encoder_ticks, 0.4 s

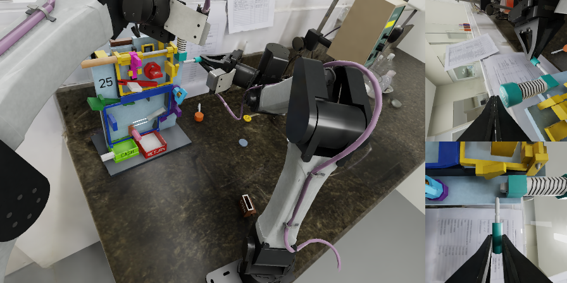R joints -25 109 62 46 -67 -90, 480 -282 258, 74 67 0, 1 0 100, 12. L joints -39 127 139 -32 13 95, 467 -198 381, 56 -75 -34, -21 27 -94, 0. Camera -34 6 597, 54 -41 -74, -41 -89 20
1766,3286,2754,2572,1288,1019,12,1602,3499,3625,1685,2198,3127,0

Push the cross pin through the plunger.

1766,3286,2759,2572,1288,1022,0,1602,3499,3625,1685,2198,3127,0
